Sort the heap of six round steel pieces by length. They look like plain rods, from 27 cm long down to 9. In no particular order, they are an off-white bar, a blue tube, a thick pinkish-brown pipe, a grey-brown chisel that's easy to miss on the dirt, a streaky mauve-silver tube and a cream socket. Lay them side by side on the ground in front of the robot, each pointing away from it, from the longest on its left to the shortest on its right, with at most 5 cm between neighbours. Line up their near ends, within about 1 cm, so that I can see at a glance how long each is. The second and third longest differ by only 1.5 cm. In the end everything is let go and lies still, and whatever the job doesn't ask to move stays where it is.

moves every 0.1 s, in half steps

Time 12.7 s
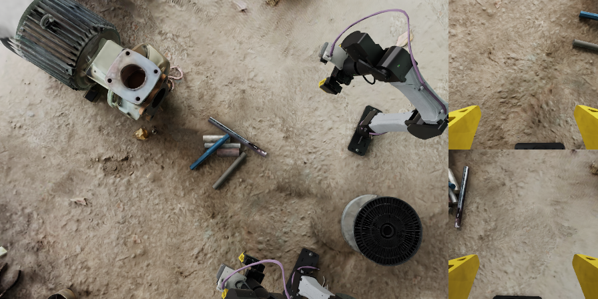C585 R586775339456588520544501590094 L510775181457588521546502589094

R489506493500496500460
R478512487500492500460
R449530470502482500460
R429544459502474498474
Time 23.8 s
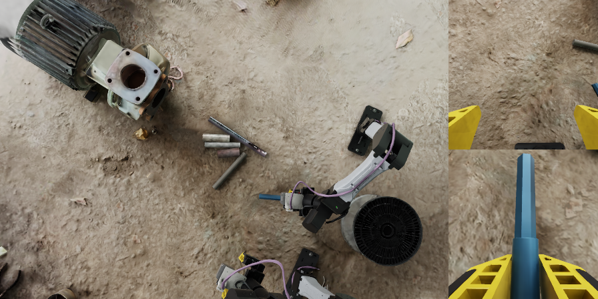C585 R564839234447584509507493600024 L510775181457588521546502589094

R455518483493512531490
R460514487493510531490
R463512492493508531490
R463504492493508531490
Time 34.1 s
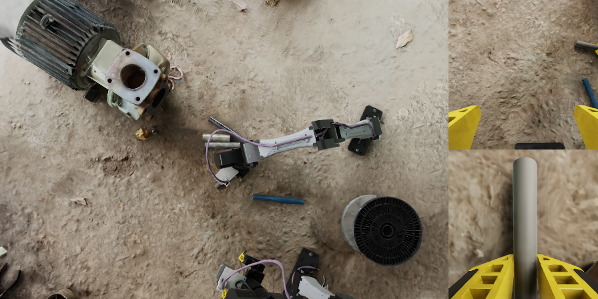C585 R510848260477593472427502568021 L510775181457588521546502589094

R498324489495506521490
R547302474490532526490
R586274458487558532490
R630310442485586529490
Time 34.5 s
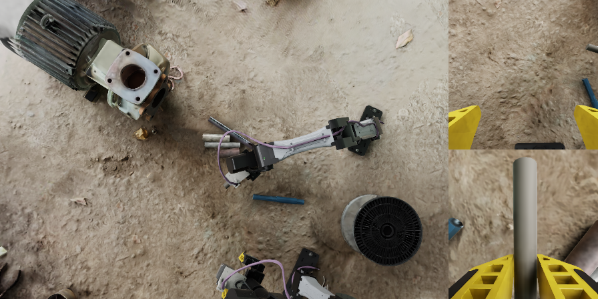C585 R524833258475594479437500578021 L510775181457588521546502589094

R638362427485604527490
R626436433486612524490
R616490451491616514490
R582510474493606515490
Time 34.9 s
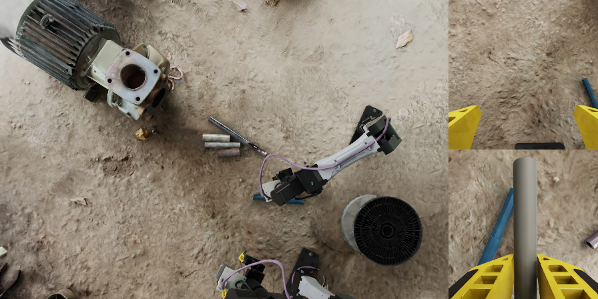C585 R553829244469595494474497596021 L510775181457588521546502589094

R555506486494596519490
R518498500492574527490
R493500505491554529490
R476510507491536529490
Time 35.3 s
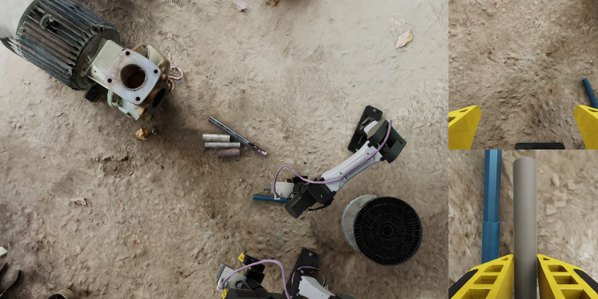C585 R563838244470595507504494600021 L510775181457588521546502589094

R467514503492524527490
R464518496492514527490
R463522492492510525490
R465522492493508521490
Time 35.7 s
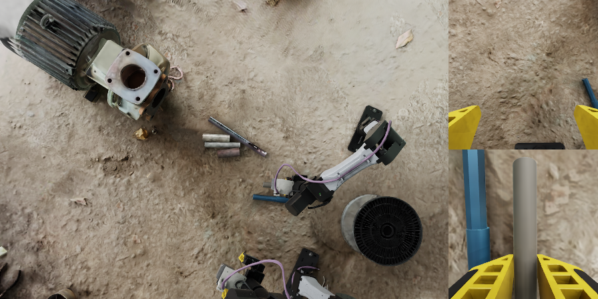C585 R563845245467594507510496599021 L510775181457588521546502589094

R467518492496506519490
R467506492496506519490
R467500492496506519490
R470496495496504518490
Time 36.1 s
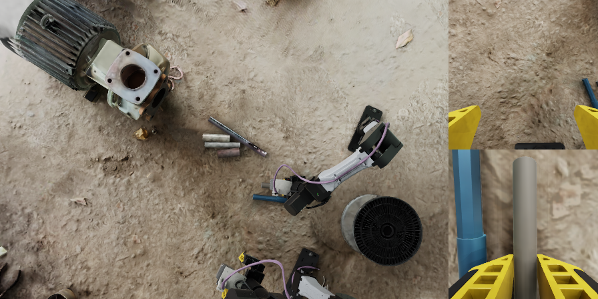C585 R561849244465593506511497599021 L510775181457588521546502589094

R476496499499504514490
R482494500499504512490
R483494502500504510490
R485494503500504510490
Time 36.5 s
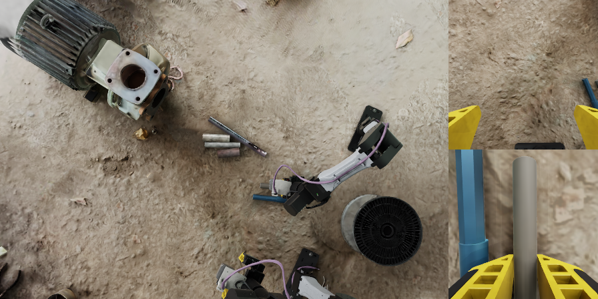C585 R560850244463593506511498599021 L510775181457588521546502589094

R485494503500504510490
R485492503500504508490
R487492503500504508490
R487492503500504508490
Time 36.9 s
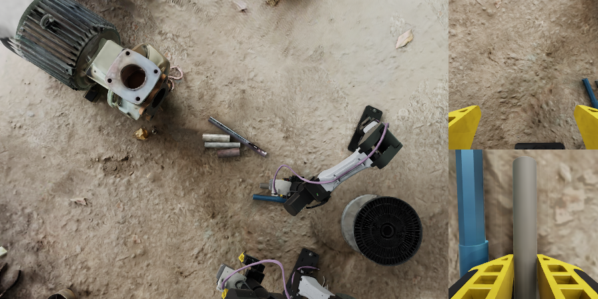C585 R560850244462592506511498599021 L510775181457588521546502589094

R487492501500504508490
R489492502501502506490
R490492500
R492492498
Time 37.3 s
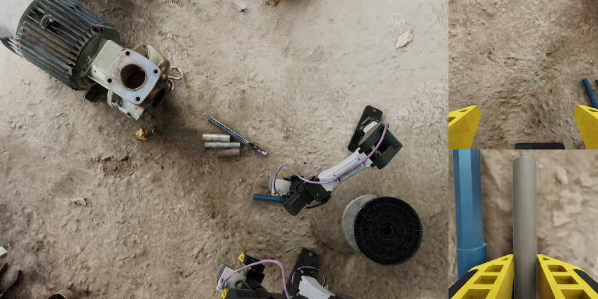C585 R559850244461592507513498599021 L510775181457588521546502589094

R492492498
R494494499
R497494497
R497494497
R497494497
R497494497
R497494497
R497496497
R497496497
R498496498
R497496497
R498496498
R497496497498500502514
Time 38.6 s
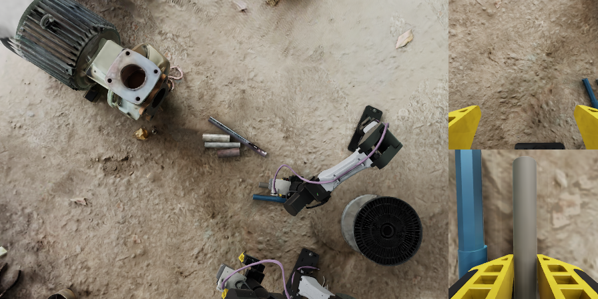C585 R559849244460591507513498599021 L510775181457588521546502589094

R498496498498500502511
R498496498498500502510
R508504502
R515510507501500494500
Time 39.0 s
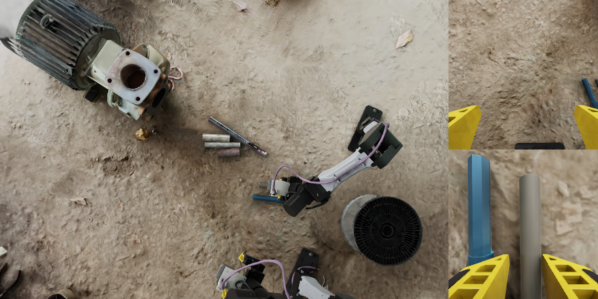C585 R557848243457590506513500599032 L510775181457588521546502589094

R515510507501500494500
R513496507
R513484507
R513466505
R512450503
R500444510499502494500
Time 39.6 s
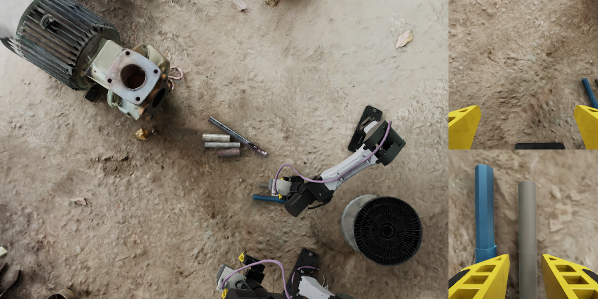C585 R557843244457590506513499599032 L510775181457588521546502589094

R493444523502504492500
R471458555501512488500
R449472587502518482500
R426490618501526480500
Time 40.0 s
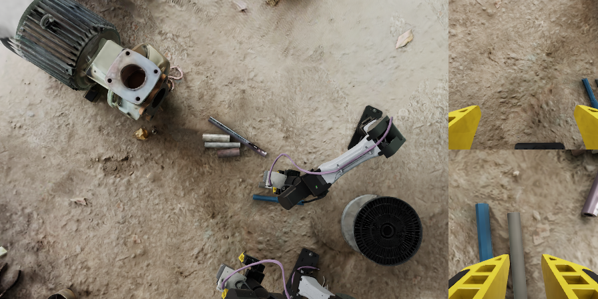C585 R551833249457590507520502598032 L510775181457588521546502589094

R413506630499528477500
R410528631500526471500
R415544630499524467500
R424546618497522469500
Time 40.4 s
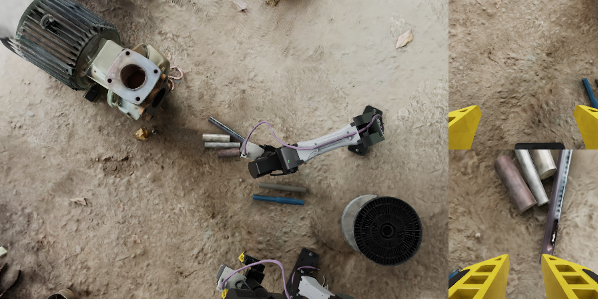C585 R529830276464592515542502591032 L510775181457588521546502589094

R432544610495520470500
R447544588494516474500
R457546572492514473500
R478548550494508474500
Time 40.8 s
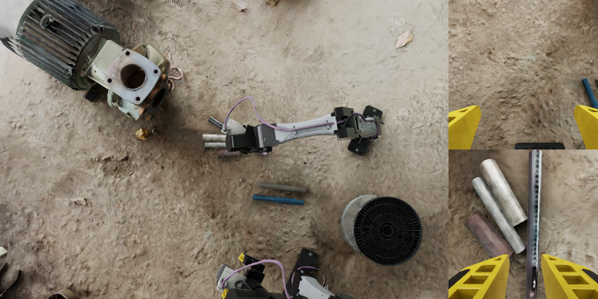C585 R516831293470594517554502584032 L510775181457588521546502589094

R488546536493506476500
R506546518495502476500
R513544507494500480500
R516542500496498481500
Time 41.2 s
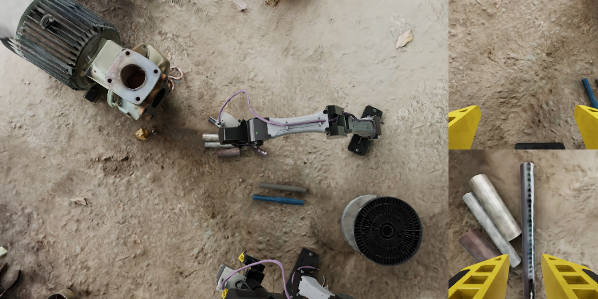C585 R513832297474595517557501582032 L510775181457588521546502589094

R515542497496498483500
R513540497495498485500
R513542499495498487500
R513540499495498487500
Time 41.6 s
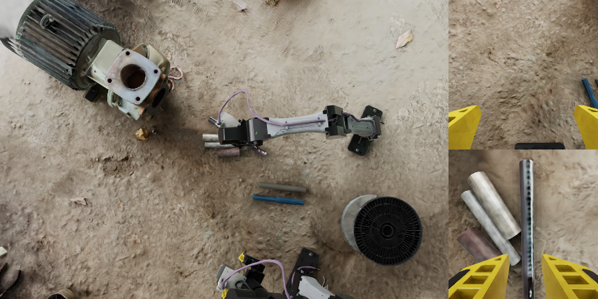C585 R513832296475595516557501582032 L510775181457588521546502589094

R511540498497498487500
R511538498497498487500
R509526498498498491500
R503508497
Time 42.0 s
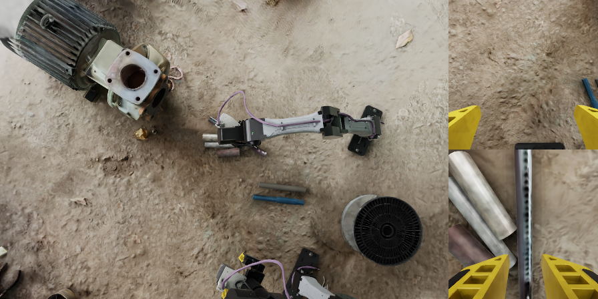C585 R515838296481597515556498583032 L510775181457588521546502589094

R498492500
R498492502
R498492502
R498492502
R498492500
R498492500
R498492500
R498492500
R498492500
R498506502
R497522503500498502500
R498538502
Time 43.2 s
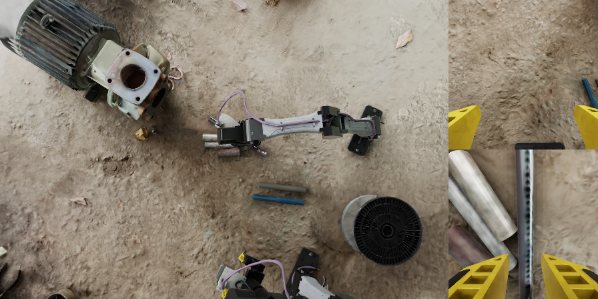C585 R515840296481597514556499583032 L510775181457588521546502589094

R500550502
R496542501
R494534501
R494526501
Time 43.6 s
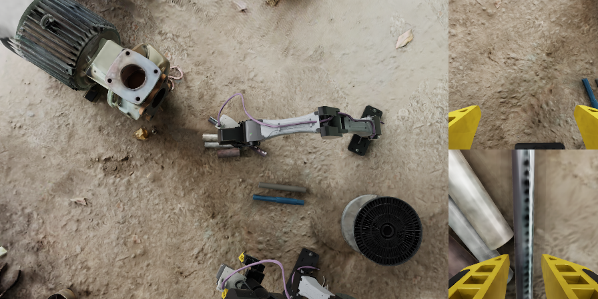C585 R515845297481597514555498583032 L510775181457588521546502589094

R496520501
R501516504
R506518510
R511520515
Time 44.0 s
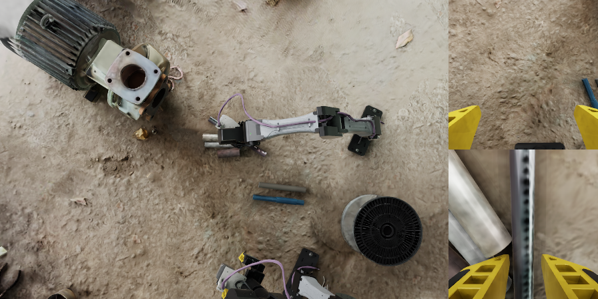C585 R516848297481597514555498583032 L510775181457588521546502589094

R511516517
R507506514
R508504512
R508502512
